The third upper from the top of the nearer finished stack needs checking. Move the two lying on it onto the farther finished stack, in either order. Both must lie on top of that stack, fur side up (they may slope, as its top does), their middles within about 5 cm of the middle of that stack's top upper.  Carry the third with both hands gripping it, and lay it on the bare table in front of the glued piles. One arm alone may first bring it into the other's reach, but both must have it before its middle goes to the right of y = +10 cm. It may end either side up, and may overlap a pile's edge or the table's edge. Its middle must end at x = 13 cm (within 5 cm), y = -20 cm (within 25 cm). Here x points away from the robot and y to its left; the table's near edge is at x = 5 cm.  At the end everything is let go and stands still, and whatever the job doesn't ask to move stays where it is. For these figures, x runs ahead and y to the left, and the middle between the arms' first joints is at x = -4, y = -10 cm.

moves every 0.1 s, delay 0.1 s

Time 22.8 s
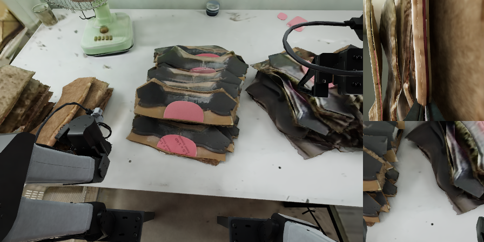C562 R573566303502588547600501495098 L400617307413519545518598493004

L510470498
L513463498
L515455499505500501496
L514447501508498501496
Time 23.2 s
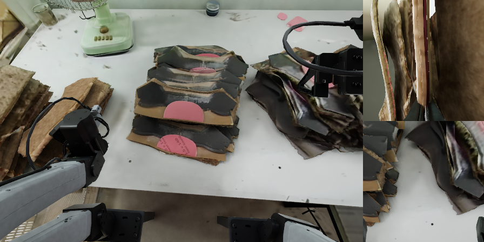C562 R573566303502588547600501495098 L402612305415524546519597485004

L511449500510497501496
L509456499511496501496
L506472497509495501496
L503482497508495501496
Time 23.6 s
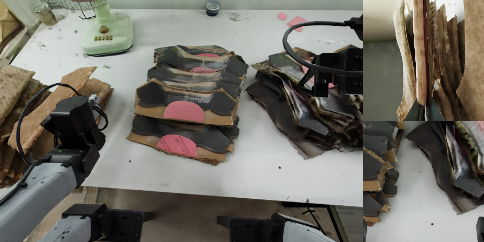C562 R573566303502588547600501495098 L407599307416524549519597486004

L501487497507496501496
L501488497506496501496
L501489497506497501496
L501489497506497501496
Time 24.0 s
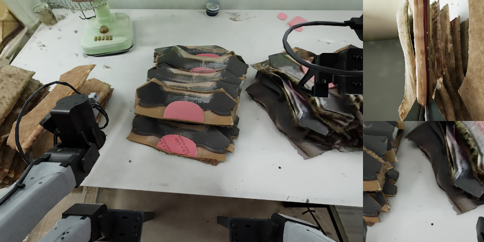C562 R573566303502588547600501495098 L407598306415523548519597487004

L501490498505497501496
L500493499504498501496
L500496499
hold
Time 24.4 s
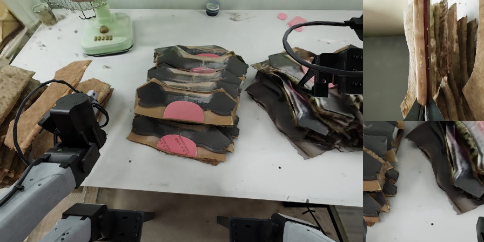C562 R573566303502588547600501495098 L407595306414520547518598493004

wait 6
L500502500
L500502500
L500502500
L495481498500497504496
L490460497501494508496
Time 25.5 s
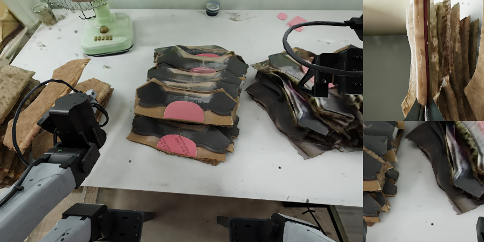C562 R573566303502588547600501495098 L407594306414519547518598494004

L478445494502491512496
L468439491503490514496
L458459485498490513496
L457479486494493510496
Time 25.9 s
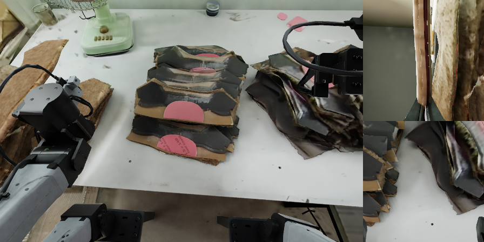C562 R573566303502588547600501495098 L402581305410508543510599503004

L461491492493497508496
L462499496493501506496
L461507497493502505496
L462512498493503504496
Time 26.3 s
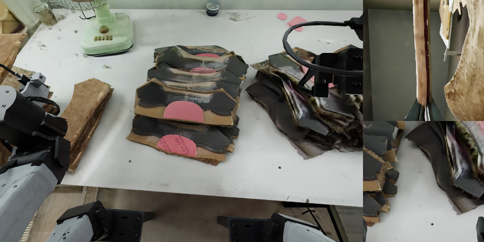C562 R573566303502588547600501495098 L386572298405497530499600506004

L463516499493504503496
L462519499493504503496
L464519499494504503496
L473526501493505501496
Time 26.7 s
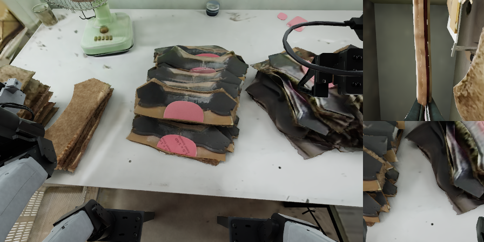C562 R573566303502588547600501495098 L374572295404492526494600506004

L481532502493506500496
L490538504494505499496
L496541504494504498496
L498537503494504496496
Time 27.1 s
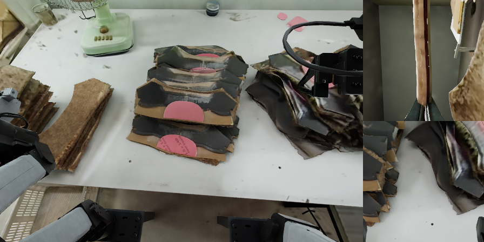C562 R573566303502588547600501495098 L366579294405489528490599506004

L498529501494503495496
L498526500495502494514
L497530499496501493512
L496538499495501491523
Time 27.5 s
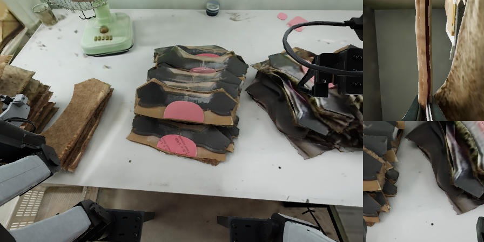C562 R573566303502588547600501495098 L366585295405492530493600503011

L496542498495501489514
L499532497496501492507
L501523496498501494500
L510517494498501496500
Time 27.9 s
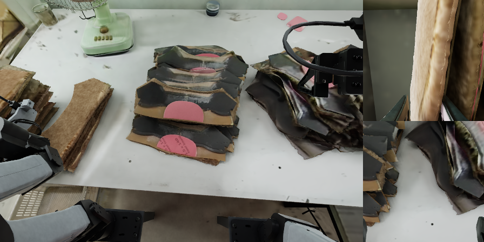C562 R573566303502588547600501495098 L365592295404499530499600500029

L516515492498501496500
L516511491498501497500
L515506493
L513507493
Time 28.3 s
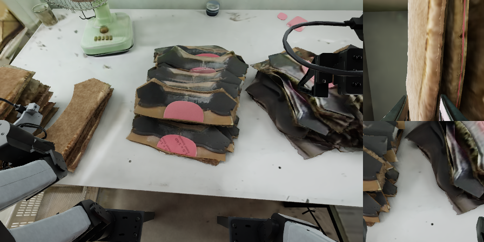C562 R573566303502588547600501495098 L369593293405501531500600499029

L513508493498499497500
L511508492498499497500
L510508492
L509509492
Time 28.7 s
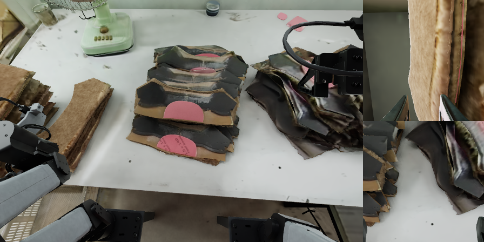C562 R573566303502588547600501495098 L372593293405501532501600499029

L509510493
L507510494
L505510495
L503511496
